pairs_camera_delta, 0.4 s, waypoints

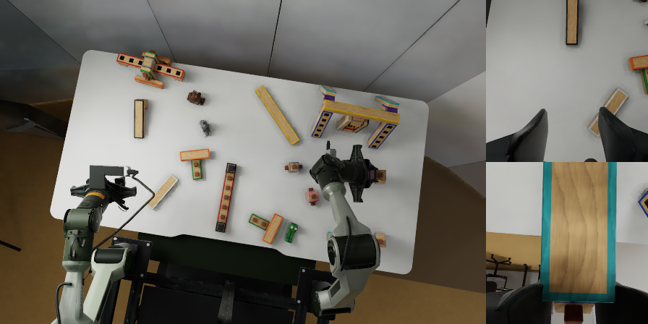R 380 40 1159, 75 10 66, 3 -99 12, 31. L -356 48 1069, -2 -36 93, 100 2 3, 46. Camera 1295, 0 -11 -99

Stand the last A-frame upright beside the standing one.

R: position x=+0 y=-1 z=+0 rotation rx=+0.1 ry=+0.0 rz=+0.1 grip=+24 | L: position x=+0 y=+0 z=+0 grip=+1
